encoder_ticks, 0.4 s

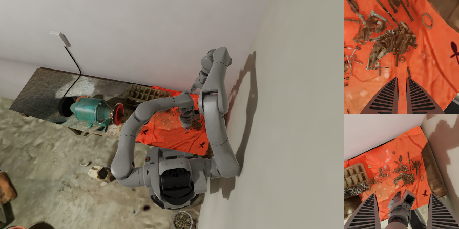R joints 68 17 152 -86 -97 -70 -51, 484 -213 357, 1 6 -100, -67 -74 -5, 119. L joints -10 -9 107 -68 -109 74 8, 406 -119 52, 0 -1 -100, -95 -30 0, 19. Camera -183 12 1418, 47 -3 -88, -10 -99 -2
2818,2242,3779,1071,945,1254,1473,119,1936,1941,3270,1270,813,2892,2136,19

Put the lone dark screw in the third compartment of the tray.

2818,2242,3779,1071,945,1254,1473,119,1935,1897,3312,1339,532,2850,2360,20
